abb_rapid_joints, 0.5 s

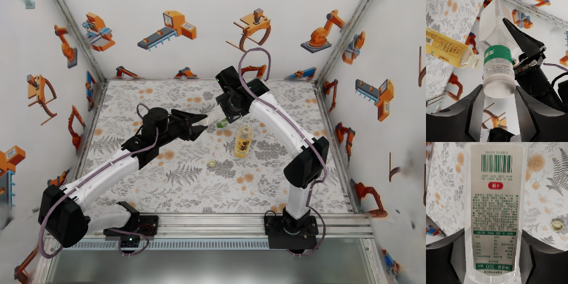R joints 37 108 113 -67 18 92, 381 -50 230, 54 1 -84, -72 -50 -48, 54. L joints -35 68 50 -1 8 -103, 300 33 271, 69 -65 -32, 44 2 90, 39. Camera -167 5 945, 50 -1 -87, 0 -100 1
T_ROB_R: MoveAbsJ [37.0,107.5,112.7,-66.9,18.4,92.2], vmax, fine, tool0;
T_ROB_R: g_MoveTo 53.8;
T_ROB_L: MoveAbsJ [-34.6,67.9,50.0,-1.5,7.8,-102.7], vmax, fine, tool0;
T_ROB_L: g_MoveTo 38.8;

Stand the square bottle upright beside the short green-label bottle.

T_ROB_R: MoveAbsJ [37.1,107.3,112.3,-66.4,17.1,91.4], vmax, fine, tool0;
T_ROB_R: g_MoveTo 50.2;
T_ROB_L: MoveAbsJ [-36.4,70.6,57.4,-6.4,5.4,-52.7], vmax, fine, tool0;
T_ROB_L: g_MoveTo 33.1;
